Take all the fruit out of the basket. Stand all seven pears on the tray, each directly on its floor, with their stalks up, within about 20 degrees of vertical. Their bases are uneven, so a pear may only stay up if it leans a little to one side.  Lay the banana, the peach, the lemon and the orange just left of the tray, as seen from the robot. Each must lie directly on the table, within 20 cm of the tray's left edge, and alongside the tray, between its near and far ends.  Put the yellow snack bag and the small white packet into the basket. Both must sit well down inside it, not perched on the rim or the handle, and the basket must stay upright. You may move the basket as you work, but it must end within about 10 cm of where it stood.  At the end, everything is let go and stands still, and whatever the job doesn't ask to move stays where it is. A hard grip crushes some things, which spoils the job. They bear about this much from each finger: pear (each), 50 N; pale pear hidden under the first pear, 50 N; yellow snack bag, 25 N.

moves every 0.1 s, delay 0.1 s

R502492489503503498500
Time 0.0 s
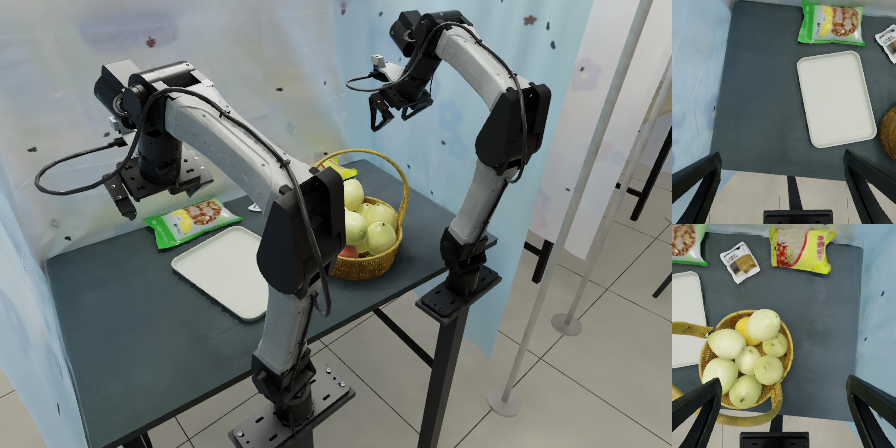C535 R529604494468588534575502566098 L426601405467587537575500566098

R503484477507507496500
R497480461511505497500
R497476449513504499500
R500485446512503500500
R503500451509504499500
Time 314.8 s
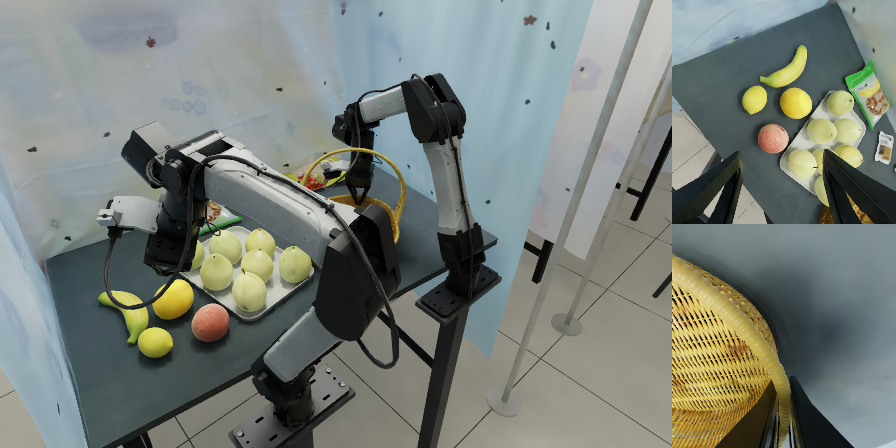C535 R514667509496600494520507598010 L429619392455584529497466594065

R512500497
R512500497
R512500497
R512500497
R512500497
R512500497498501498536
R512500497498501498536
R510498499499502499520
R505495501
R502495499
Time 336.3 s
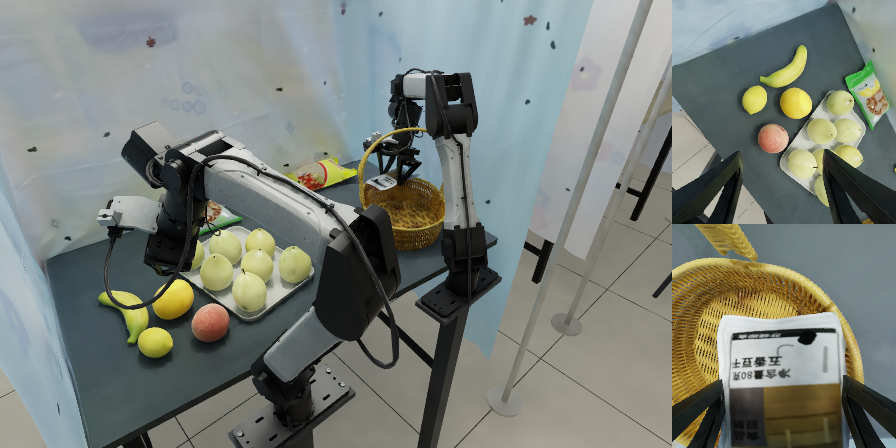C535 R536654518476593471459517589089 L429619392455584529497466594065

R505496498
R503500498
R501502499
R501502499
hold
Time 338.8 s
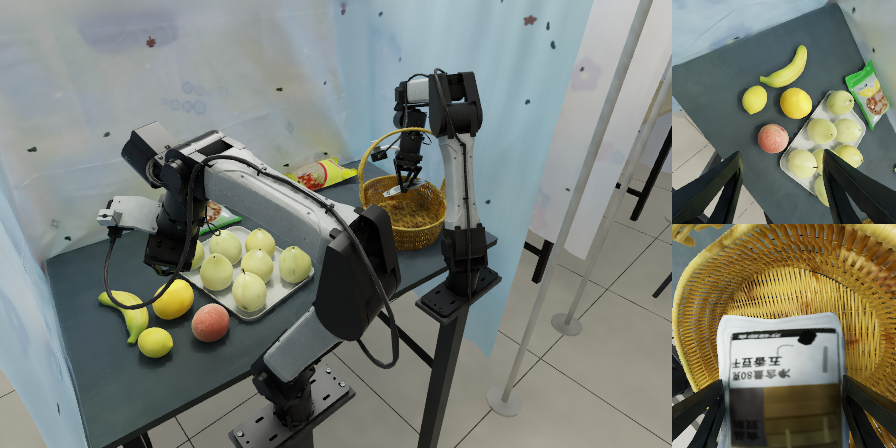C535 R543658510484591462506539592089 L429619392455584529497466594065

R489523511511480517500
R492526516516475518500
R493524514516475515500
R493518515517475513500
R492511516517478511500
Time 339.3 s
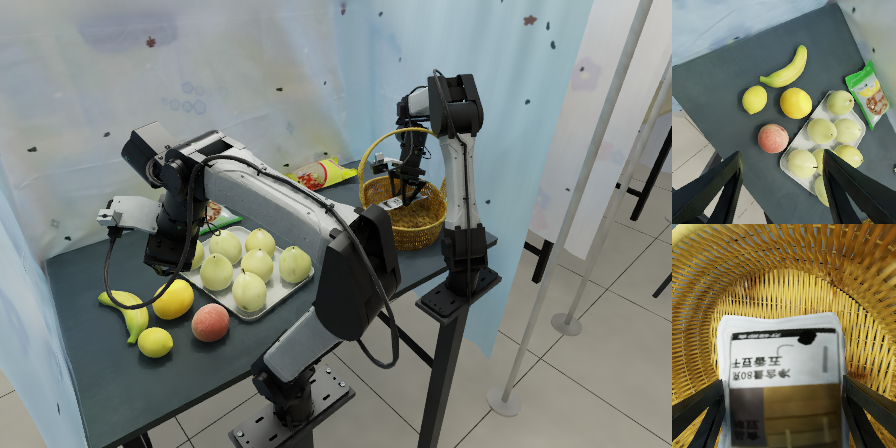C535 R542667509479591464480532593089 L429619392455584529497466594065

R492507516516481509500
R492506515515485507500
R492506515514489506500
R494506510511492504500
R495506506508495503500
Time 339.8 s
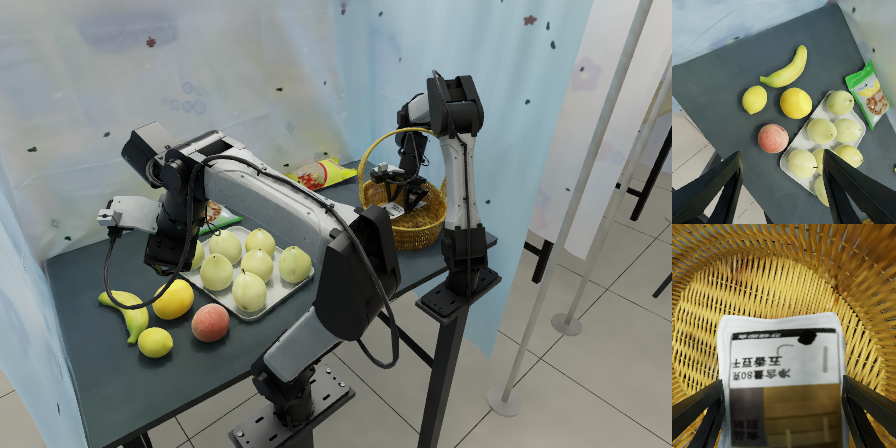C535 R542673511478593470461520590089 L429619392455584529497466594065

R496504504506497503500
R496503503505498502500
R496501503504498502500
R495500503503498502500
R495500503503498501500
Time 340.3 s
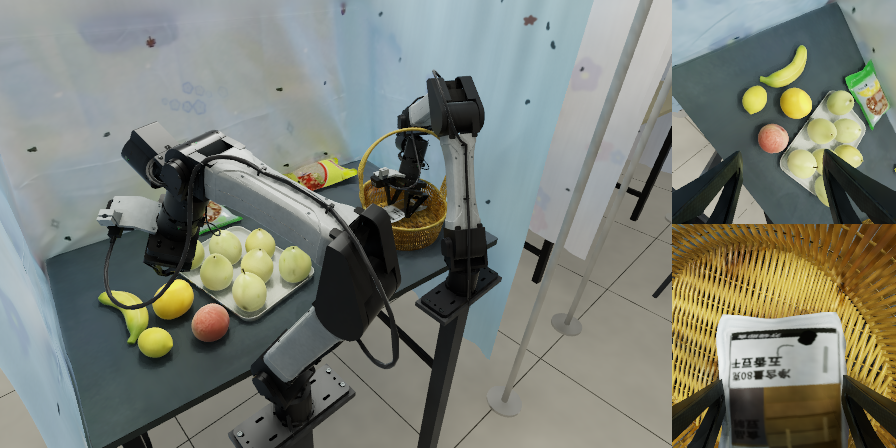C535 R542675511478593472459517589089 L429619392455584529497466594065

R495500503503499501500
R495500503503499501500
R496499503503499501500
R497499503
R497499503
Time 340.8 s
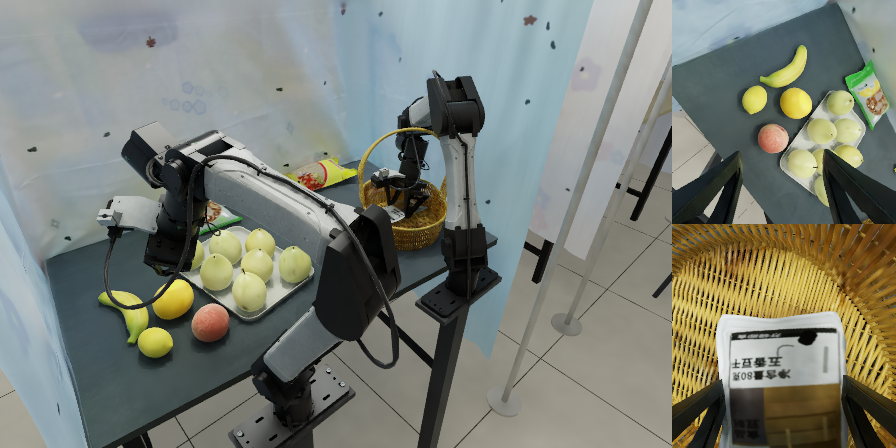C535 R542676510478593472458517589089 L429619392455584529497466594065

R497499503
R497499503
R498498503
R498498502
R499498501
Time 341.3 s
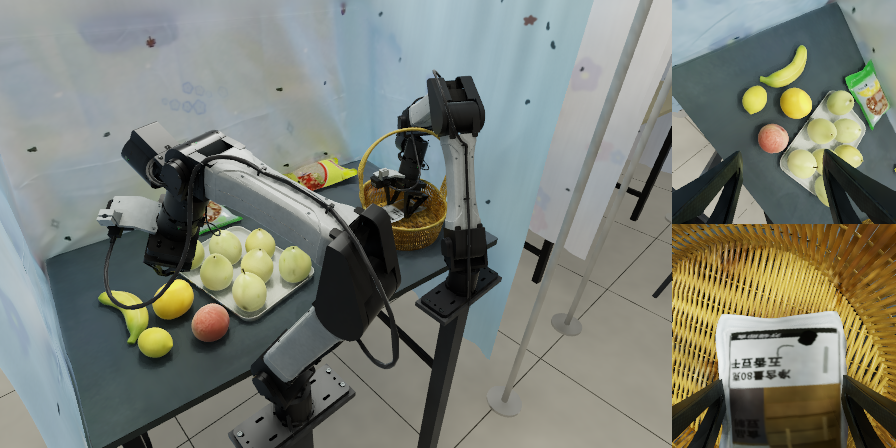C535 R542676511477594474458515590089 L429619392455584529497466594065

R499498500
hold
hold
hold
hold
R500499499499500500514
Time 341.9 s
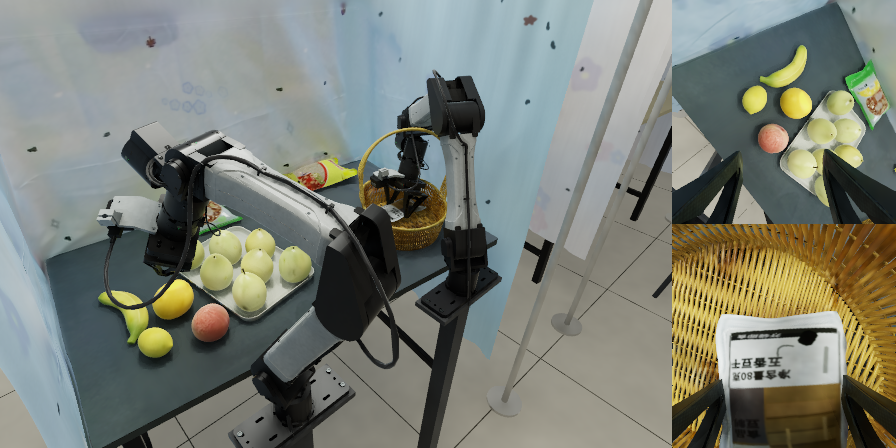C535 R541676512477594475458514590089 L429619392455584529497466594065

R500499499499500500509
R500499499499500500506
hold
hold
hold
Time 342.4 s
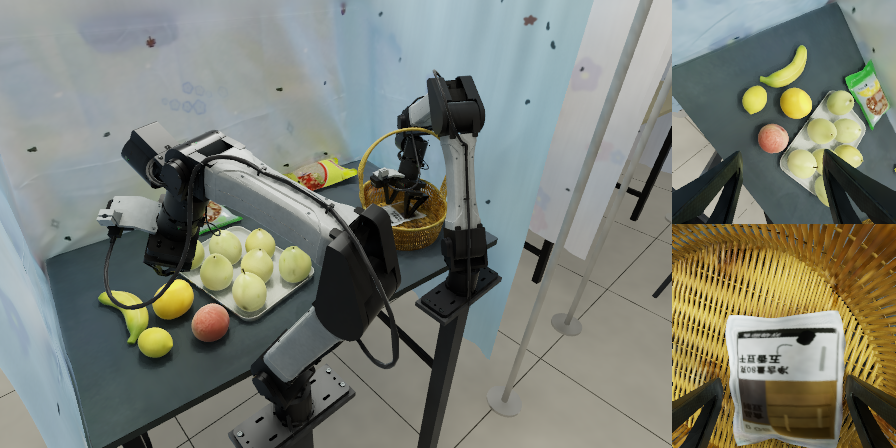C535 R541675512477594475458514590097 L429619392455584529497466594065

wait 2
R500497500
R500495500
R501490502
R502486502
R502484502
